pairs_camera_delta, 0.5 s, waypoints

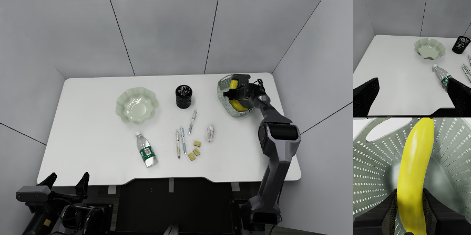R 285 -115 980, -10 -5 99, 99 -1 10, 32. L -335 185 603, 5 -59 80, 100 -4 -8, 100. Camera 899, -2 -43 -90

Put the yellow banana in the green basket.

R: position x=+1 y=-1 z=+7 rotation rx=+0.8 ry=-0.3 rz=+0.6 grip=-7 | L: position x=+0 y=+0 z=+0
